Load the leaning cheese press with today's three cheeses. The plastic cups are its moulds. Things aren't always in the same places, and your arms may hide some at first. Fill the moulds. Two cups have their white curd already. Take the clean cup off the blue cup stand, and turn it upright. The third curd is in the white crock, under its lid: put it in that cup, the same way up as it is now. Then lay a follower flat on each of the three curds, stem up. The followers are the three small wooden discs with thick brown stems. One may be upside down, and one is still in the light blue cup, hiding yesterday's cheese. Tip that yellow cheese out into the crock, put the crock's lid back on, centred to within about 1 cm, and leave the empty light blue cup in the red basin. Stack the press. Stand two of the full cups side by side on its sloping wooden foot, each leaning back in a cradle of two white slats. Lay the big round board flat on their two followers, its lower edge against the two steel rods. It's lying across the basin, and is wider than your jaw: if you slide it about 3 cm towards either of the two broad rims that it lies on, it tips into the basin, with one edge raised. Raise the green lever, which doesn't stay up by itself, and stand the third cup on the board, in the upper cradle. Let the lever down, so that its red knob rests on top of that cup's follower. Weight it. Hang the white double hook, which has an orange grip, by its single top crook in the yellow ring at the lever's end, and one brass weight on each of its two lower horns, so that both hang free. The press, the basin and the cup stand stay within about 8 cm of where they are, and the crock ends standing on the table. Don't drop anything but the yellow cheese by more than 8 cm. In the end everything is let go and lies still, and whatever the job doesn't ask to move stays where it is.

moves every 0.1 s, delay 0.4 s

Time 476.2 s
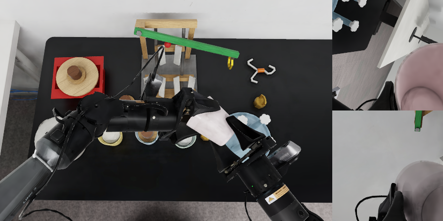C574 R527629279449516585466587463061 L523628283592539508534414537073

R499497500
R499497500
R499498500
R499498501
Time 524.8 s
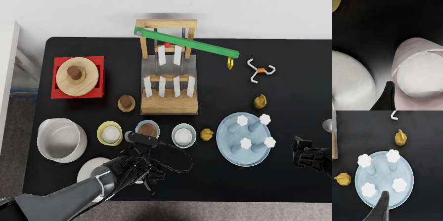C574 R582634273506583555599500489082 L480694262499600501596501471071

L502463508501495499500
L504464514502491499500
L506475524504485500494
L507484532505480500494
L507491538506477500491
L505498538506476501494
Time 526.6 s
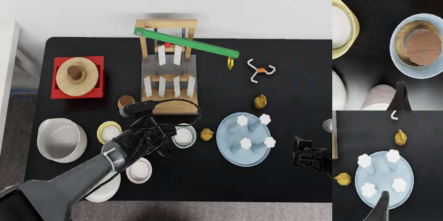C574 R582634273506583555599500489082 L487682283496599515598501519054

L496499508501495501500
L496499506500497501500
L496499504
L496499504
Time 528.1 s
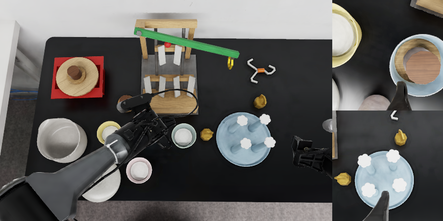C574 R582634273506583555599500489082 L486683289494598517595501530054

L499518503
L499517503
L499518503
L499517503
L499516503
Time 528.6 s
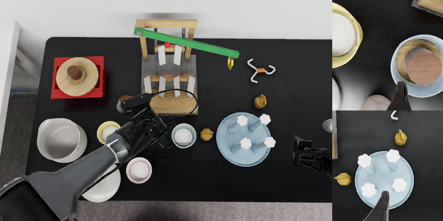C574 R582634273506583555599500489082 L486684289493598517595502531054

L499515502
L499513502
L500512502
L500510501
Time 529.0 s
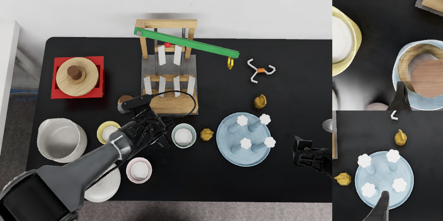C574 R582634273506583555599500489082 L485688290492598516595502530054

L499510501
L499510501
L499510501
L499508500
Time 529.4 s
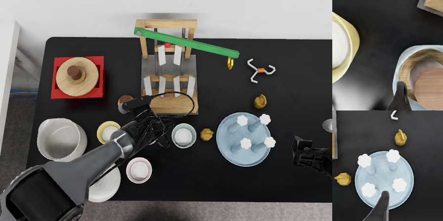C574 R582634273506583555599500489082 L485692290492598516595502530054

L499505500
L500503499
L500502499
L500502499
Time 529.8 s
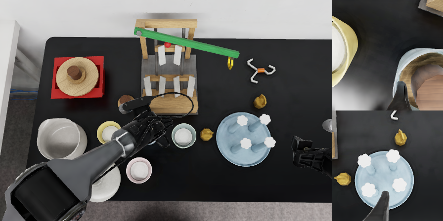C574 R582634273506583555599500489082 L485695291492598516595502530054

L500502499
L500503499
L500503499
L500502499
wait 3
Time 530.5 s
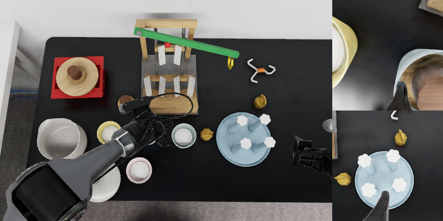C574 R582634273506583555599500489082 L485696291493598517595502530054

hold
hold
hold
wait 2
L500500500500500500473
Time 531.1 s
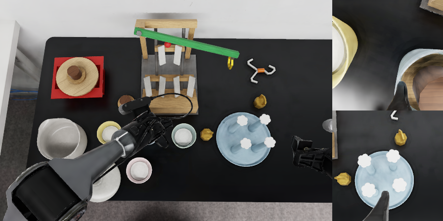C574 R582634273506583555599500489082 L485696291493598517595502530054

L500500500500500500473
L500500500500500500485
L500500500500500500488
L500500500500500500488
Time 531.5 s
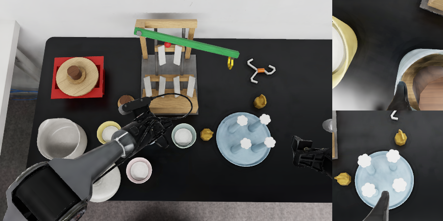C574 R582634273506583555599500489082 L485696291493598517595502531047

L500500500500500500488
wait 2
L500485500
L500471500
L503459500
L507451499501502499490
L521457497500507499490
L532465495499511499490
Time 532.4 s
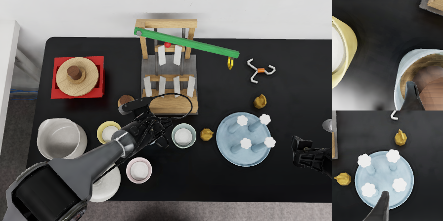C574 R582634273506583555599500489082 L485696291493598517595502531038

L529477494499510499490
L532490492498511500490
L535501492498513501490
L538505492498514501490
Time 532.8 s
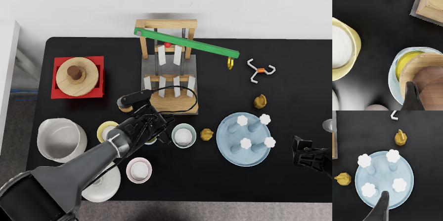C574 R582634273506583555599500489082 L487683292493598518596502528038

L529503493498511500490
L524503494498508500490
L521503495499507500490
L521504495499507500490
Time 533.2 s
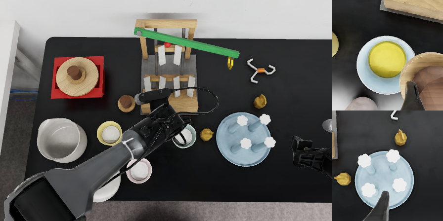C574 R582634273506583555599500489082 L497681291495598519599502516038

L520503495499507500490
L517502495499506499490
L514501496499505499490
L513500496499504499490
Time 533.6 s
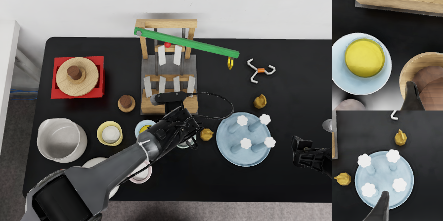C574 R582634273506583555599500489082 L504683290496598518600502508038

L513500496499504499490
L513500496500504499490
L512499496500504500490
L510498496499503499490
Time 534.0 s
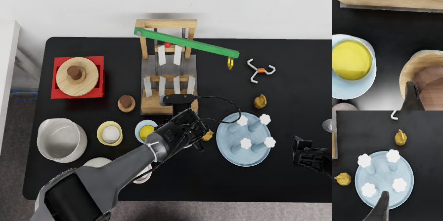C574 R582634273506583555599500489082 L508685290497598518600503502038

L508497497
L505496497
L504496497
L504496497
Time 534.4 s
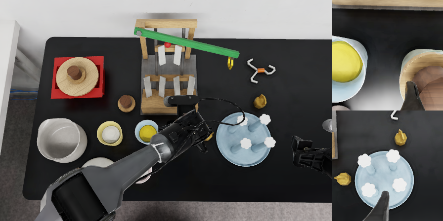C574 R582634273506583555599500489082 L511686290498598518600502499038

L504496497
L504496497
L504496497
L504496497
L503497498
L502498498
hold
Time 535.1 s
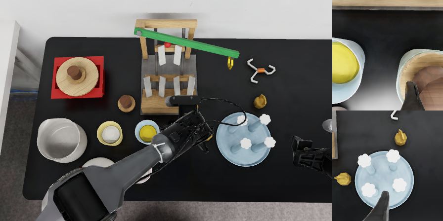C574 R582634273506583555599500489082 L512686290498598518600502498038

hold
hold
L502505498
L502511496498501500490
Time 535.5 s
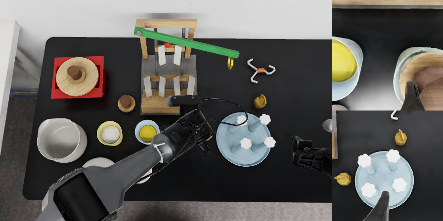C574 R582634273506583555599500489082 L512686289499598517600502497038

L502510497
L501512498
L501512500
L501512501
L501511501
L501511500
L500511500
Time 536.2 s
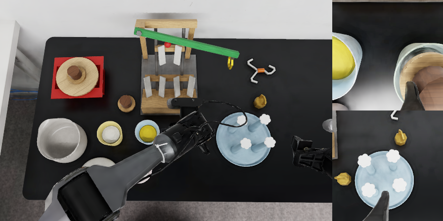C574 R582634273506583555599500489082 L512689288498599515600503497038

L500512500
L500510500
L500507500
L500505500
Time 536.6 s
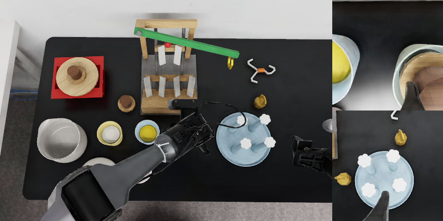C574 R582634273506583555599500489082 L513691288498599515600502496038

L500503500
L500503500
L500503500
L500502500
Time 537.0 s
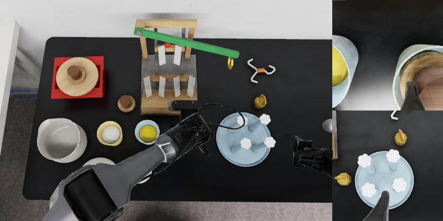C574 R582634273506583555599500489082 L513693288498599515600502496038

L500502500
L500502500
L500502500
L500502500
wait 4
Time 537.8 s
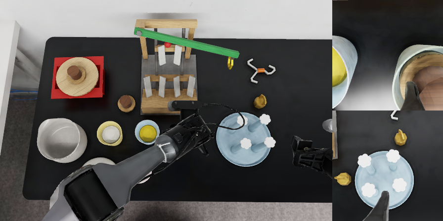C574 R582634273506583555599500489082 L513694288499599515600502496038

hold
L499500500500500500514
L499500501500500500510
L500500501500500500506
hold
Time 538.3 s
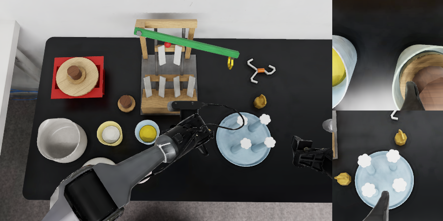C574 R582634273506583555599500489082 L513694288499599515600502496038

hold
hold
hold
hold
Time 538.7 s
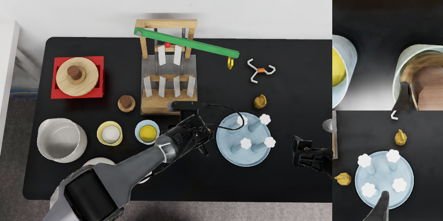C574 R582634273506583555599500489082 L513694287499599515600502496048

L499485499
L499469497
L492461504
L486457512501500499500
L477469522502500498500
L470482529
L467490532
L465497530501500499507
L466500529501501498507
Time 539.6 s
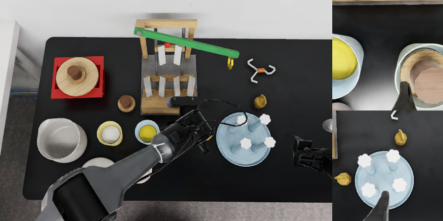C574 R582634273506583555599500489082 L511685289499599516600501496048

L465501529502501498500
L476499521
L475500519
L471502519
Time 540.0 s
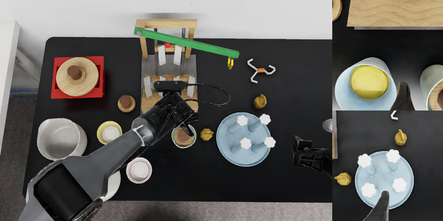C574 R582634273506583555599500489082 L502683298499599516600502497050

L467505521
L473502518
L472504516502500499506
L469507515502500500506
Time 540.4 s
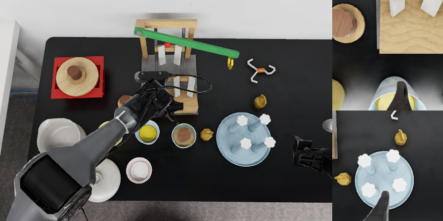C574 R582634273506583555599500489082 L491685306500599517600501496053

L467510515
L472506514
L477507511
L482509508
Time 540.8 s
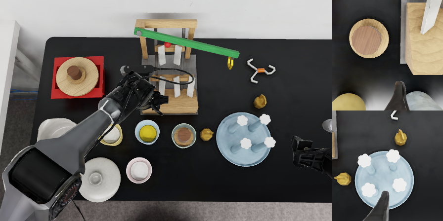C574 R582634273506583555599500489082 L482688311500598517600501497057

L483511506500500500500
L485511505
L487510503
L489508502
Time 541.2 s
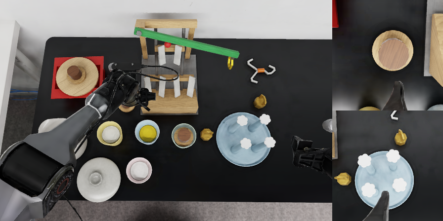C574 R582634273506583555599500489082 L474690315500598518600501496059

L490507502
L490507502
L490507502
L490507502
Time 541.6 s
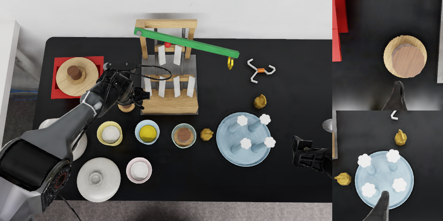C574 R582634273506583555599500489082 L469693317499598519600501496059

L493505501
L495504501
L497503500
L498502500
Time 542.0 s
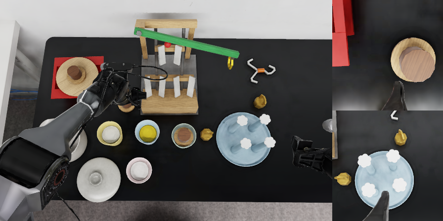C574 R582634273506583555599500489082 L467695318499598519600501496059

L497502499
L497501500
L498501500
L498501500
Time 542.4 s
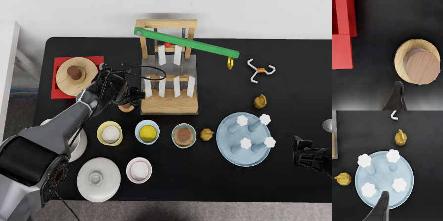C574 R582634273506583555599500489082 L466696318500598519600501496059

L498501500
L497501500
L498501500
L498501500
L498501500
L498501499
L498501500
L498501500
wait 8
L500509502
L501518504
L501516503
L501515504
L501513506
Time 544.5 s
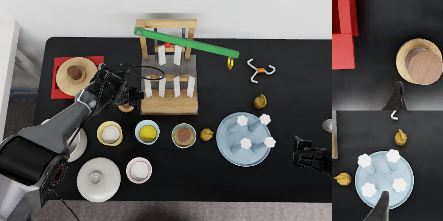C574 R582634273506583555599500489082 L465696318500598518600501496059

L501511506
L501509507
L501506508
L502505508
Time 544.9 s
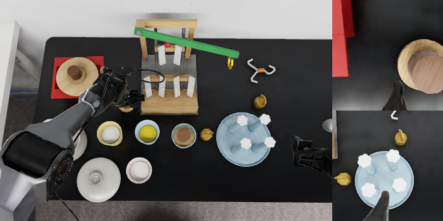C574 R582634273506583555599500489082 L465703318500599517600501496059

L501504507
L502504507
L501504507
L501505507
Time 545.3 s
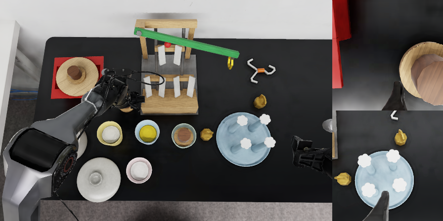C574 R582634273506583555599500489082 L465707318500599517600501496059

L501502506
L501499505
L502497505
L502497505
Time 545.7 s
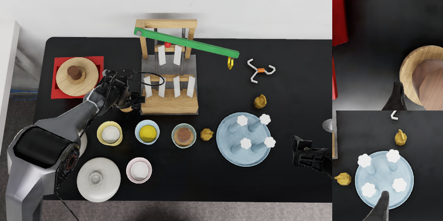C574 R582634273506583555599500489082 L465709319500599517600501496059

L502497505
L501497505
L501497505
L502497505
L501497505
L501497505
L501497505
L501497505
L501496505
L501497503
L501498502
L500498501
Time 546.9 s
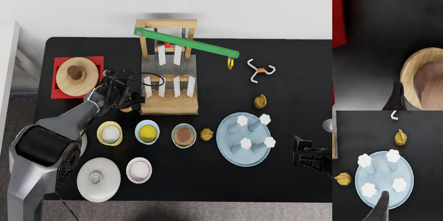C574 R582634273506583555599500489082 L465710319500599517600501496059

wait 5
L500499501500501501467
L500499501500501500467
L501499501500500500480
L500500499500500500488
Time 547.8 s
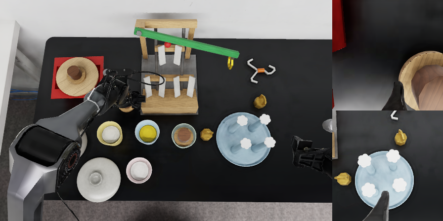C574 R582634273506583555599500489082 L465710320500598518600500496059

L500500500500500500488
L500500500500500500488
hold
hold
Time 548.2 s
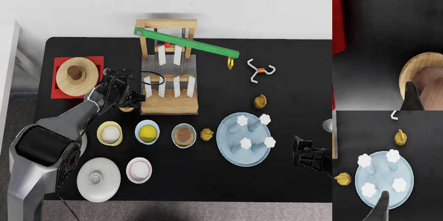C574 R582634273506583555599500489082 L465710320500598518600501496039

L500486499
L500471499
L501459496
L502451493
L506452482
L509454471
L511464460
L512473456
L511479455
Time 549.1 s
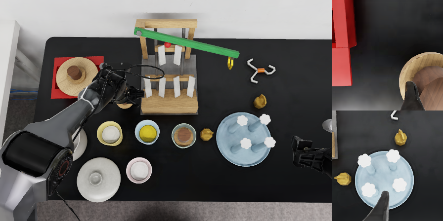C574 R582634273506583555599500489082 L465700321500598519600501497039

L508484455
L507487454
L506490454
L508494454500500501490
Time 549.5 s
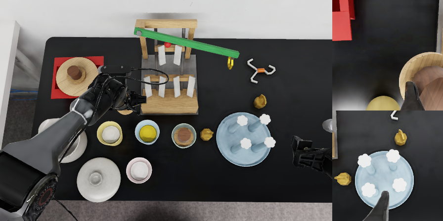C574 R582634273506583555599500489082 L468687312501598520600500496039

L509497455
L510499456
L511501456
L512503456
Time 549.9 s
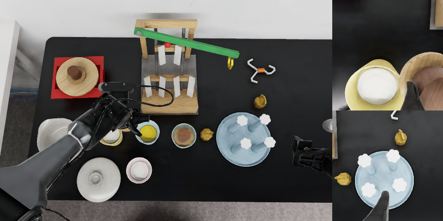C574 R582634273506583555599500489082 L470682297499598518600501497039

L512504459
L509503471
L508504476500499498490
L507504479
